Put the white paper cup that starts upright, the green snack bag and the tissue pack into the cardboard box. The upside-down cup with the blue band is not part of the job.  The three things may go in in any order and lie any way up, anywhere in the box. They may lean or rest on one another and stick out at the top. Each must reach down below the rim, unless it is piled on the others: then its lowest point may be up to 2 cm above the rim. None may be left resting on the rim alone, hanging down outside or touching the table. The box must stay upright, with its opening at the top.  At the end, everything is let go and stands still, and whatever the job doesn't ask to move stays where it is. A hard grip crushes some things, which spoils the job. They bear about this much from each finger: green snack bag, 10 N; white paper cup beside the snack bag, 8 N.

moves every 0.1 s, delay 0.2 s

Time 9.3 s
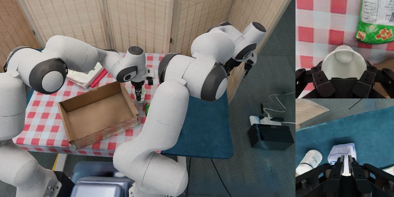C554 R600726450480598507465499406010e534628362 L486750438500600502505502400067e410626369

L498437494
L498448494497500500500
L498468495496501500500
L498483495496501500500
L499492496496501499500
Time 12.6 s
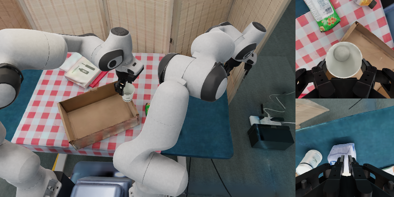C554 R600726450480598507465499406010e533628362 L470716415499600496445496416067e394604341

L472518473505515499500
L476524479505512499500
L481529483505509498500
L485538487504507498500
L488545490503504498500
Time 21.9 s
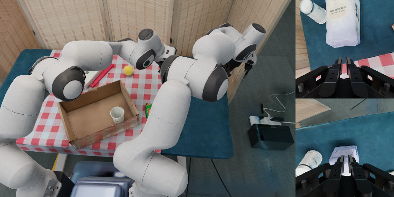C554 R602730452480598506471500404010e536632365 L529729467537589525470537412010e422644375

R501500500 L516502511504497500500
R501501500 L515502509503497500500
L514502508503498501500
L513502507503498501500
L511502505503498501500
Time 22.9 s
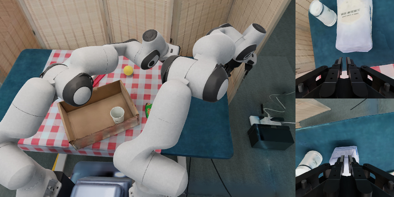C554 R602730452480598506471500404010e536632365 L535730473540587529474541413010e426654376

L504501498
L503501499
L502500500
hold
L498500502
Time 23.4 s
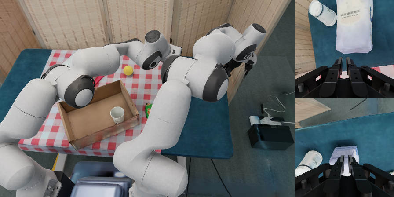C554 R602730452480598506471500404010e536632365 L537730472538587531474542413010e428655376

L498500501
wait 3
R499506501 L499506499
R499512501500499500500 L499512499
R499526502 L499527500
R500539503 L499539501
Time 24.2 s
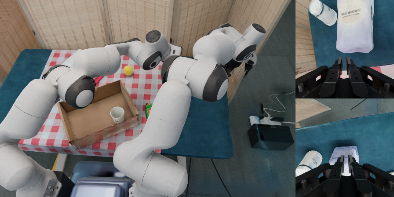C554 R602731452480598506471500404010e536633365 L536730473537587531474542413010e428656376

R501536504 L500534502
R502541505 L502537504
R501543506 L503538505502499497500
R502533506 L504529506503499497500
R500532506 L506529505503500497500
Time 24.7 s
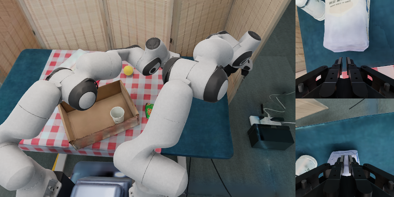C554 R601744452479598503473497404010e538638368 L535745472536589529474539412010e429662377

R500531506503500499500 L508529504503500498500
R496525507503500499500 L512522503503500498500
R493520508503501499500 L515517502503500498500
R490511509503501499500 L519508499503500497500
R487505510503501499500 L521502497503500497500
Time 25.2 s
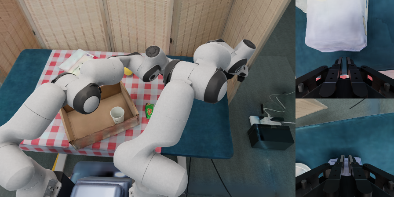C554 R600754452479598503473497404010e539642370 L535755472536589529474539412010e430668378

R484501510 L521499494503500498500
R481500510 L521498492
R476500511 L523498487
R470500511 L526498482
R468498511 L528496480
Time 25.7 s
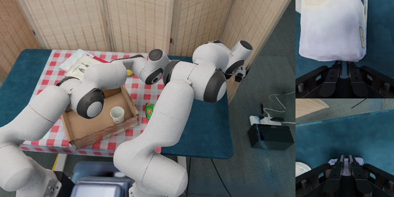C554 R599756455480598504474499403010e539643371 L539757471536588531475541412010e433673376

R466496510 L530494478500502497500
R465487509500502502500 L530485478500502497500
R465478508500502502500 L530476478500502496500
R465462507500503503500 L530460478500503496500
R464448506500503503500 L529446478500503496500
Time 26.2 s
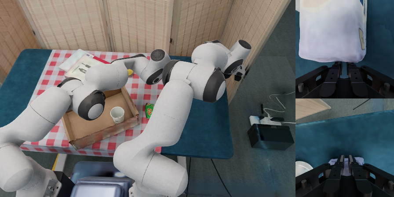C554 R599755456482598505475501403010e538642371 L539756471533588532475541412010e433673375

R462439505499503504500 L527435477499503496500
R461435503498503504500 L526431475499503496500
R460447501498503505500 L525442473498503496500
R459460501498502505500 L524455471498503496500
R459478501497502506500 L523472469497503496500
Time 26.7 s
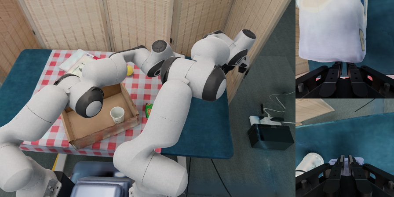C554 R601739457484598507474503403010e536637368 L541740473534588534476543413010e433668375

R460491501497502505500 L524485469497503496500
R460497501497502505500 L524492469497503496500
R461498502498502505500 L525493470498503495500
R461497503498502505500 L525492471498504495500
R461497504498502505500 L525491471498504495500
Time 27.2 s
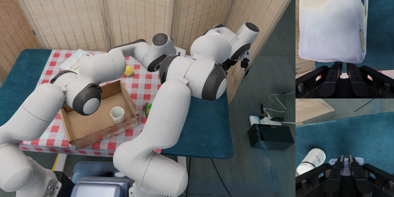C554 R600732457484598507474502403010e535633366 L540734473533588534476543413010e432662374

R461496504498502505500 L526491472498504495500
R462496504498502505500 L526490472498504495500
R457493503498501505500 L520488470498503495500
R452490502498500505500 L515485468498502495500
R441484500498498505500 L502479464498500495500
R432478498499496505500 L492472461499498494500
R432477497499497505500 L491472461499498494500
R426476494499496505500 L485470457499497494500
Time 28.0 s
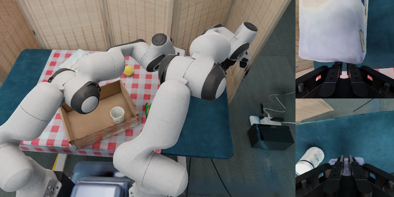C554 R598732457484599506476502403010e534632365 L538733472532589534477542412010e431658374

R423477492499495505500 L481470455499497495500
R432483492499496505500 L490476458499498495500
R430483491499496505500 L487476457500498494500
R438487492499497505500 L495480461500499494500
R433488491499496505500 L489482460500498494500
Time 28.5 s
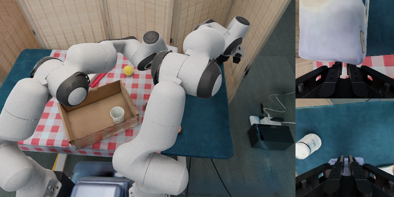C554 R587725456484599504482501402010e528625362 L526726468529589535483541410010e425641370

R428488491500494505500 L483482459500497494500
R422488490500493505500 L477481457500495494500
R429489491500494505500 L484482461500497494500
R428490490500494504500 L482484460500496494500
R427492489501494504500 L481485460499496494500
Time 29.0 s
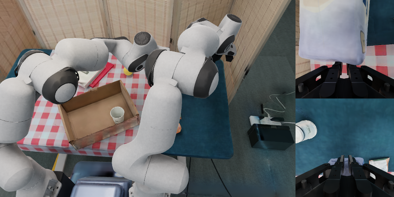C554 R574722454483598501489499401010e523619358 L513723462526590536490539409010e419628364

R424494488501493504500 L477487459499495494500
R431495488501494504500 L484488463500496495500
R430494487501494504500 L483488463500496494500
R430494486501493503500 L481488462500496494500
R427494485501492503500 L477488461500495494500
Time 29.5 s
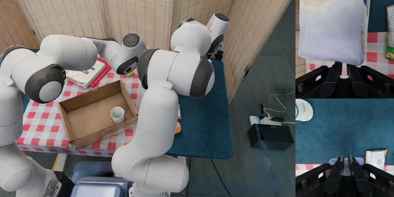C554 R560721453482598500496499400010e518615354 L499722456522591535497537407010e412619358

R434494486500493503500 L484488465500496494500
R432494485500493503500 L483487466500496494500
R432495484500493503500 L481487466501496494500
R428495484501493503500 L477488465500495494500
R435496484501494503500 L484489469501496494500
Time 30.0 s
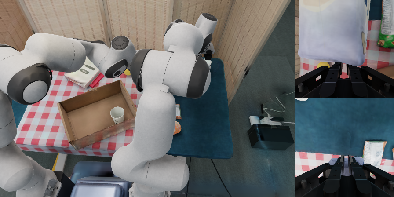C554 R547720451481598498505499400010e514611350 L485722449518592534505534406010e406612351

R434496483501494502500 L483488469501496495500
R433496482500494502500 L481488468501496494500
R429496481500493502500 L477489467500495494500
R437496483500494502500 L484489471501496494500
R435496482500494502500 L482488472501496494500
